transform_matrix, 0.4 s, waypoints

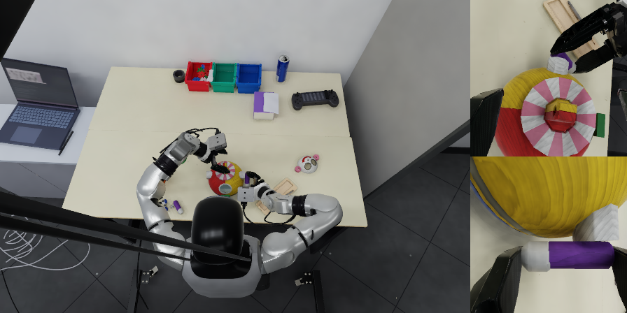R 296 -68 91, 66 51 -55, 66 -3 75, 59. L 326 10 191, -4 -72 -69, -96 -15 22, 83. Camera -110 -47 1058, 47 3 -88, 2 -100 -2
right matrix: -0.367 0.658 0.657 0.296 0.858 -0.034 0.513 -0.068 0.360 0.752 -0.552 0.091; gripper: 0.059
left matrix: 0.262 -0.964 -0.041 0.326 -0.675 -0.153 -0.722 0.010 0.690 0.217 -0.691 0.191; gripper: 0.083

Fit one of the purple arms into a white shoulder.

right matrix: -0.464 0.409 0.786 0.297 0.859 -0.010 0.512 -0.068 0.217 0.912 -0.347 0.087; gripper: 0.018
left matrix: 0.264 -0.964 -0.041 0.326 -0.673 -0.153 -0.724 0.010 0.691 0.218 -0.689 0.190
